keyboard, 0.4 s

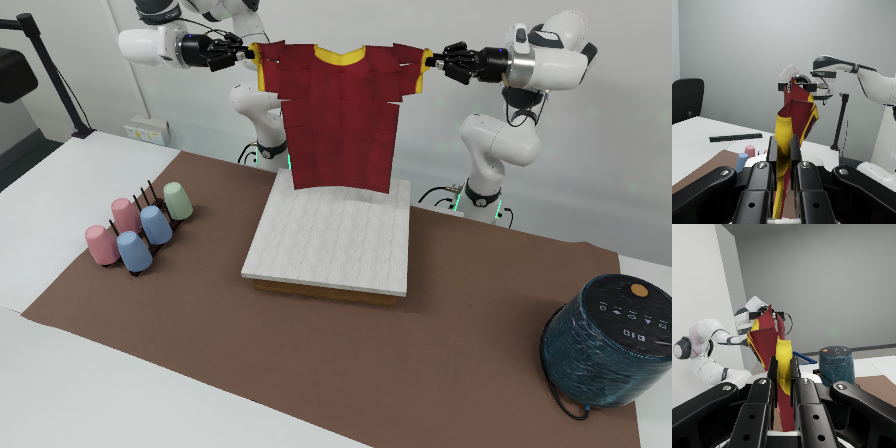R -202 459 992, 97 -8 -25, -24 14 -96, 12. L 215 450 938, -100 -6 5, 5 -12 99, 12. Camera 1047, 0 73 69, 100 0 0

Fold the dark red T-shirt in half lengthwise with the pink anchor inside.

R> d5 r1 w27 i23 e12 j2 x11 L> d3 r1 w28 i22 q13 l9 x11
